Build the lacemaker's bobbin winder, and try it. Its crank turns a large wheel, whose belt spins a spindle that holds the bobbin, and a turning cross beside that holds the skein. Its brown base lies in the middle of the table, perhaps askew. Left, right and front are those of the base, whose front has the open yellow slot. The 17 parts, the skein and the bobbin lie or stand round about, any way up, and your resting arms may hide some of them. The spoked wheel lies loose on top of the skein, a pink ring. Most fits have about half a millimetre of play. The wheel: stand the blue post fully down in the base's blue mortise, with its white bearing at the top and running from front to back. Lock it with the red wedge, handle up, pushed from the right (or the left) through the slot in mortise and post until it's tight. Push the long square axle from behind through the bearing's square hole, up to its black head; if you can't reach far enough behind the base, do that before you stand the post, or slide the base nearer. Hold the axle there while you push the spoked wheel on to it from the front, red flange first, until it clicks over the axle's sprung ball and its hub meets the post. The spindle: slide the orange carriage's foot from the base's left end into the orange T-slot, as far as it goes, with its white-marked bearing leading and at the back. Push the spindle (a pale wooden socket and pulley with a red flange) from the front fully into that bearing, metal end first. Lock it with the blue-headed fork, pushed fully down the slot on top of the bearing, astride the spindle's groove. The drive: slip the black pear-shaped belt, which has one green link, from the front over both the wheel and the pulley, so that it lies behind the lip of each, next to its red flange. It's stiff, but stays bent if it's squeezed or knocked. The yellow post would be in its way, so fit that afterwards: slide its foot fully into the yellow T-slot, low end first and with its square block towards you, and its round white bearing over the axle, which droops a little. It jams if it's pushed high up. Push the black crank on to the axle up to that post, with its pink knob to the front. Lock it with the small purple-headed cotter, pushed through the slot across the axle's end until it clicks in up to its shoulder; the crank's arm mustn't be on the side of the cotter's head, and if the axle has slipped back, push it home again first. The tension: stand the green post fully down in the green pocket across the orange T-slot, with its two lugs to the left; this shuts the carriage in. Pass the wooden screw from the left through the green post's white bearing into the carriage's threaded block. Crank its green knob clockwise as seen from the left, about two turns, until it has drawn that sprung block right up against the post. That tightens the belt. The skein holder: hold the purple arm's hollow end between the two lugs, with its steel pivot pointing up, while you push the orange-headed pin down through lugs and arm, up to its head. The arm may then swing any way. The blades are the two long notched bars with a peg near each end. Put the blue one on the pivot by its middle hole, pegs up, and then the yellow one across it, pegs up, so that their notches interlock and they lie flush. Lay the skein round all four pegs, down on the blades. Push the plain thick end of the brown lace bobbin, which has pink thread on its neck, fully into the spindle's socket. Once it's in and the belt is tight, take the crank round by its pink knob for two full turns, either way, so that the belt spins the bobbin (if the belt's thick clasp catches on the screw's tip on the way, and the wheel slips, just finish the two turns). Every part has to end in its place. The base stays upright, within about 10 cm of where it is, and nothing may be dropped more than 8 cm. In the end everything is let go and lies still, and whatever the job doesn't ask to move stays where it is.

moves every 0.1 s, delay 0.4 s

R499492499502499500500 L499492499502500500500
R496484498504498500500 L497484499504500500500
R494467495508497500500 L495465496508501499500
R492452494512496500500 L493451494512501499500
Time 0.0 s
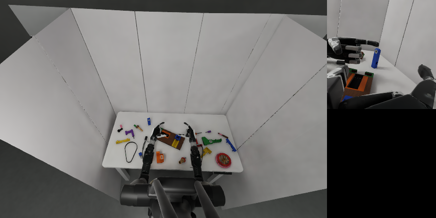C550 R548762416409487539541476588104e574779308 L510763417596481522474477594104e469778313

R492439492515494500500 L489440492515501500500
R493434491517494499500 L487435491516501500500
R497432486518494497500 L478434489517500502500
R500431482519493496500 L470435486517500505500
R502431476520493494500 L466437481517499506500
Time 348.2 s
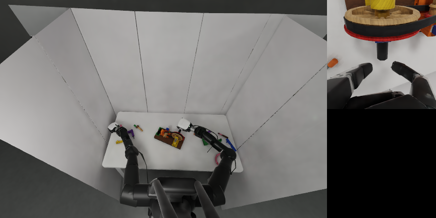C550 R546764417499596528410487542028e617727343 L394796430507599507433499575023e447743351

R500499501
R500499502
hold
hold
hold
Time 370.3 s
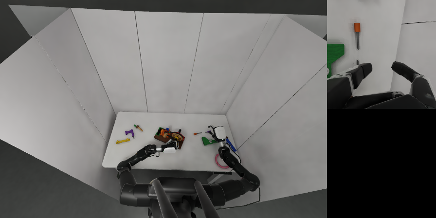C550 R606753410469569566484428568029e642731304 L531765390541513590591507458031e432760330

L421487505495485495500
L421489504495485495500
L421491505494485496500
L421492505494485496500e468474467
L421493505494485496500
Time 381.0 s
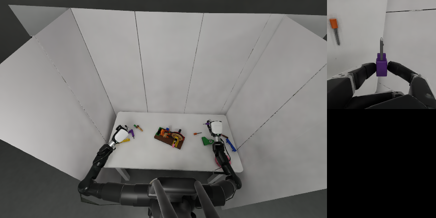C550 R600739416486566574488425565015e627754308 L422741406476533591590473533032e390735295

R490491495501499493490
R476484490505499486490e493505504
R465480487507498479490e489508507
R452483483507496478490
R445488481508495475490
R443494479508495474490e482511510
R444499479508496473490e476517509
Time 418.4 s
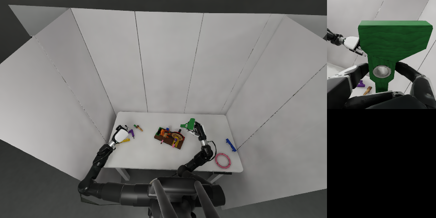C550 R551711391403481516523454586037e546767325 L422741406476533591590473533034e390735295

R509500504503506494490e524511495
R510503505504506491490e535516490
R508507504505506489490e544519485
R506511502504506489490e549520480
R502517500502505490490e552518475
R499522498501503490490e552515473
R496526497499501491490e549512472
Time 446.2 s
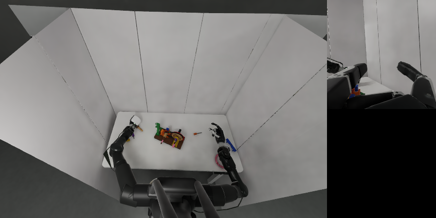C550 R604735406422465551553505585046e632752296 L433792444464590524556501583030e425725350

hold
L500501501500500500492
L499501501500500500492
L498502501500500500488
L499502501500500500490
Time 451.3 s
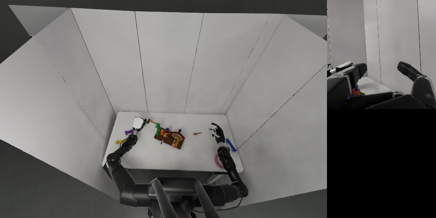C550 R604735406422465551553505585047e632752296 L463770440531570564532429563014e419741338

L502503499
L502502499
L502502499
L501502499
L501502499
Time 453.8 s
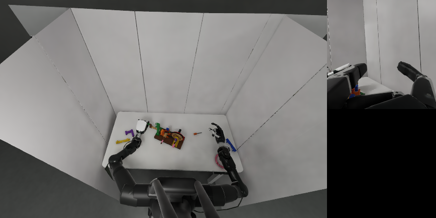C550 R604735406422465551553505585047e632752296 L469772436529570565531429563015e421745337

L502500499
hold
hold
hold
hold
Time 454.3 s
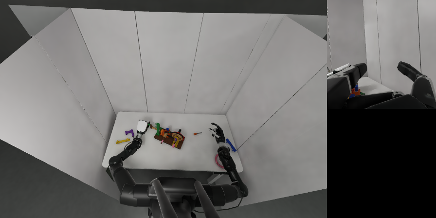C550 R604735406422465551553505585047e632752296 L471772435529570565530429563015e421747335

R493501500500499497460
R486502501501497495460
R470504503502492488478
R456505505504487483495
R444506507504484479500
R440506509505483477500
R437504509505482477500
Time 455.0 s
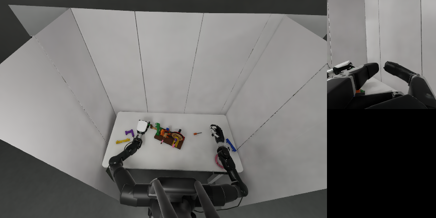C550 R600735407418469549551501586003e632752298 L471772435529571565530429564015e421747335

R437503509505482477500
R436503509506482476500
R436502509506482476500
R435501509506482476500
R435500509506482476500e477466552
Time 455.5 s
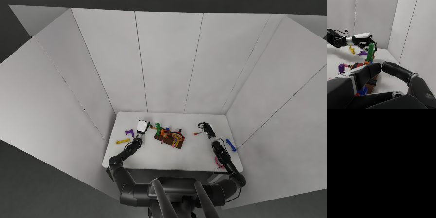C550 R574739411403503524523480595000e630747312 L471772435529571565530429564015e421747335

R434499509506482476500e471462553
R434499509507482474500
R434498508507482475500
R433498508507481476500
R433499508507482476500
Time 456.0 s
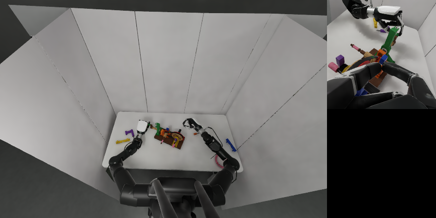C550 R545744415410543497483472595000e622736333 L471772435529571565530429564015e421747335

R433499508507482475500
R436499507506483477500e427457530
R440499507506484479500e423461521
R456502506505489484500
R469505504504493489500
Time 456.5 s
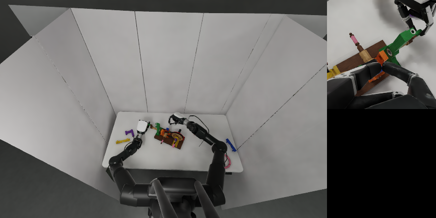C550 R516748420441578479446481582000e600720355 L471772435529571565530429564015e421747335

R484508501502496495500
R495508502
R500505502
R501504501
R500503499
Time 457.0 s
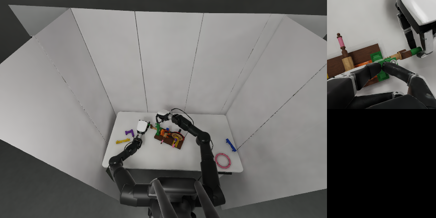C550 R494749423469592475427494568000e573708364 L471772435529571565530429564014e421747335

R500503499
R501502499
R501502500
R501502500
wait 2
R500502499
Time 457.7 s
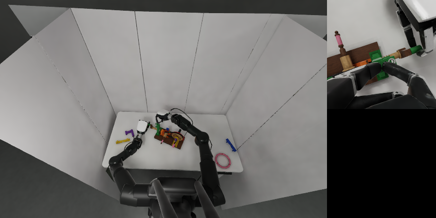C550 R494751424470592475427494568000e571709364 L471772435529571565530429564014e421747335

R500504500
R500507500
R500508500
R500507499
R500506499499500499500
R501506499
R501508498499500498500
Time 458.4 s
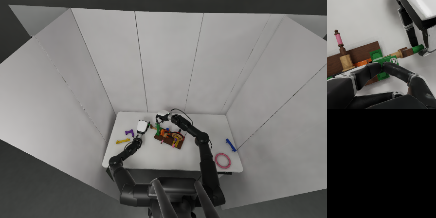C550 R495753424470592475427494568000e571709364 L471772435529571565530429564014e421747335

R501508498
R502509498
R502511497
R502511497
R502510497
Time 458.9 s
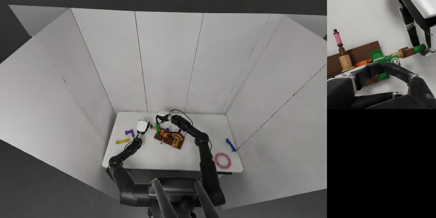C550 R495754424470592475427494568000e571710364 L471772435529571565530429564014e421747335

R503511498
R503511498
R503510497
R503510497
R503510498
R504510499498501498500
R503510498
R503510497
R503510497
R503510497
R503510497
R503510497 L498502493
R503510498 L496504486
R503510498 L496509482
R503510497 L495513483
R503510497 L497518487e501518484
R503510498 L499521490e506520485
R503510498 L501525493
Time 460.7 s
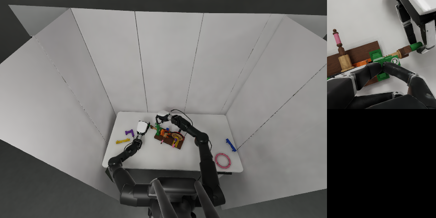C550 R494754424470592475427494568000e571710364 L471773432529570565530429564014e420748333

R502510497 L502527496
R503510497 L506525502
R502510497 L510520506
R503510497 L512514511e523513506
R503510497 L513510514e524511508
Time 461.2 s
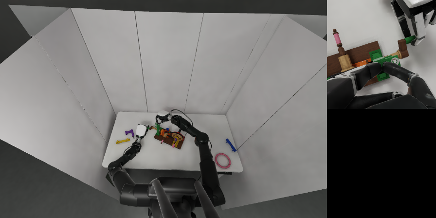C550 R494754424470592475427494568000e571710364 L469779428528569566530428563014e420754328

R503510497 L512506516
R503510497 L514501517
R503510497 L514494518
R503510498 L514489518
R504510498 L513484516
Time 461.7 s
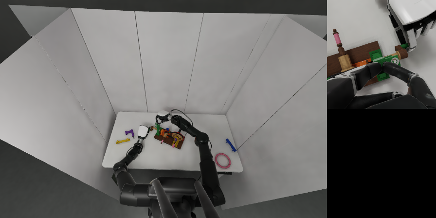C550 R494754424470592475427494568000e571710364 L471789431528571564531430565014e428758330

R503510498 L513479515
R503510498 L510475511
R503510497 L509472507502501498490e499497502
R503510497 L507480504502502498490e499500500
R503510497 L505489501502502498490
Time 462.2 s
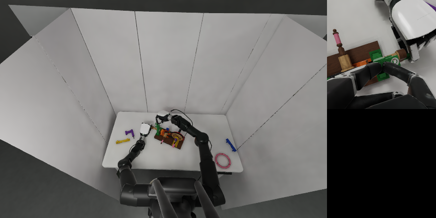C550 R494754424470592475427494568000e571710364 L475788438526572564531431566014e435758335

R503510497 L504498500
R503510497 L504499499
R503510498 L504499499
R503510498 L503499499
R503510497 L503499499
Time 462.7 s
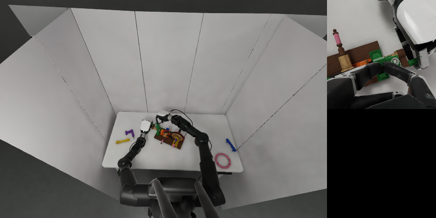C550 R494754424470592475427494568000e571710364 L477780441528571565530429564014e435756336

R503510497 L503499500
R503510497
R503510498
R503510498
R503510497
R503510497
R503510497 L500494497
R503510497 L499489495
R503510498 L498485491
R503510498 L498484488
R503510497 L498487485e488507484
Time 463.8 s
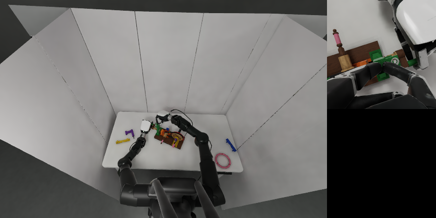C550 R494754424470592475427494568000e571710364 L477779441528570565530429564014e434756336

R503510497 L498490482e490510481
R503510498 L495497480
R503510498 L492501480
R503510497 L491506482
R503510497 L493509482e499515478
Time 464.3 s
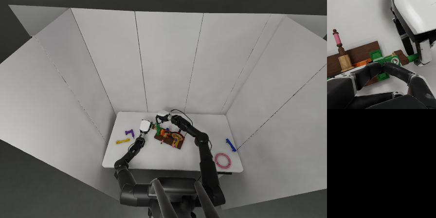C550 R494754424470592475427494568000e571710364 L477773436528571565531429563014e429757332

R503510497 L492514486e505518479
R503510497 L492520488498497499490
R503510498 L495523492
R503510498 L497524495
R503510497 L499523501
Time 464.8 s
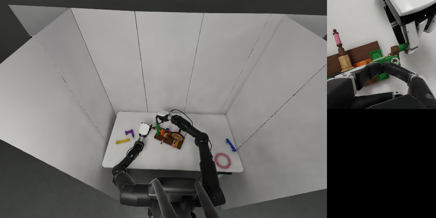C550 R494754424470592475427494568000e571710364 L476774428529570565532429562014e426761325

R503510497 L501524505498499500490e519511500
R503510497 L503520508e521510503
R503510497 L504514509
R503510497 L504510509
R503510498 L502505506
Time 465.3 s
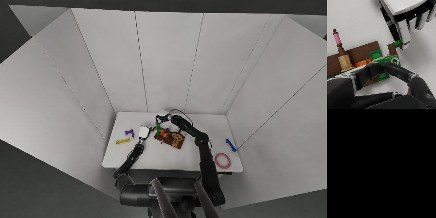C550 R494754424470592476427494568000e571710364 L475782425529570566531428562014e429766321

R503510498 L502502506
R503510497 L502501507
R503510497 L503500508
R503510497 L503500508
R503510497 L503500508
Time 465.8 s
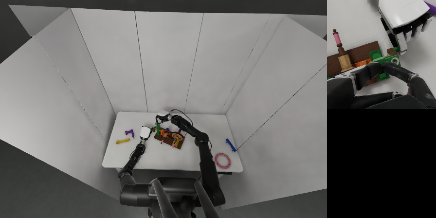C550 R494754424470592475427494568000e571710364 L477788428529570565530429564014e436768322

R503510497 L502499506e508501504
R503510497 L501498504e506502501
R503510497 L501499502
R503510497 L498499501
R503510497 L498499501
